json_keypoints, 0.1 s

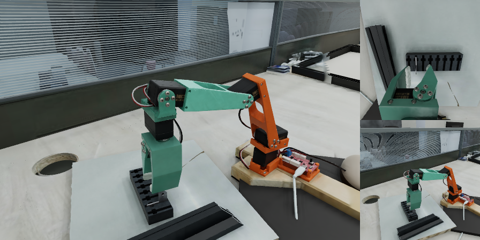R 152 120 72, 2 -2 -100, 60 -80 2, 24. Camera 53 400 298, 21 -88 -42, -97 -23 -1
{"arm": {"points": [149.6, 122.0, 192.0, 138.4, 137.6, 71.5, 164.7, 102.2, 72.5]}}

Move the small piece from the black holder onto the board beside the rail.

{"arm": {"points": [149.6, 122.1, 192.1, 138.4, 137.5, 71.6, 164.6, 102.3, 72.6]}}
